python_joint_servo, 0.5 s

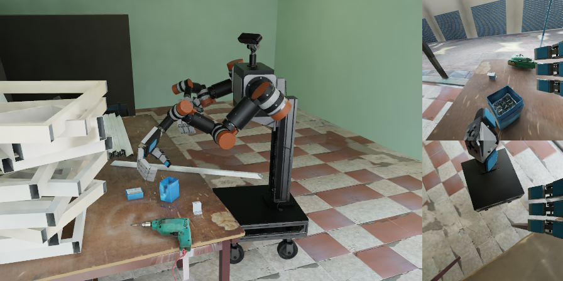R joints 162 -98 29 56 -98 51 -18, 412 -45 137, -35 -36 -87, -68 -54 50, 79, tips -101 -51 144, -124 -147 145, -98 -165 142, -69 -180 139. L joints -134 -85 -100 78 43 -67 -154, 627 639 152, -75 44 -50, 46 88 10, 104, tips -103 48 144, -135 171 142, -105 185 141, -74 197 139. Torso joints 514. Base. Head 35 36. Camera 612 2233 856, -12 -93 -34, -99 13 0
right.servo_j([2.833, -1.703, 0.505, 0.981, -1.706, 0.892, -0.306])
right.gripper.move(0.079)
right.move_thumb(-0.101, -0.051, 0.144)
right.move_index(-0.124, -0.147, 0.145)
right.move_middle(-0.098, -0.165, 0.142)
right.move_ring(-0.069, -0.180, 0.139)
left.servo_j([-2.333, -1.482, -1.754, 1.364, 0.752, -1.167, -2.682])
left.gripper.move(0.104)
left.move_thumb(-0.103, 0.048, 0.144)
left.move_index(-0.135, 0.171, 0.142)
left.move_middle(-0.105, 0.185, 0.141)
left.move_ring(-0.074, 0.197, 0.139)
torso.move(0.514)
base.move(0.000, 0.000, 0.000)
head.move(0.611, 0.628)

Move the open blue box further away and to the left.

right.gripper.move(0.081)
right.move_thumb(-0.101, -0.052, 0.144)
right.move_index(-0.123, -0.146, 0.145)
right.move_middle(-0.097, -0.165, 0.142)
right.move_ring(-0.068, -0.179, 0.139)
left.gripper.move(0.105)
left.move_middle(-0.104, 0.185, 0.141)
base.move(0.002, -0.010, -0.020)
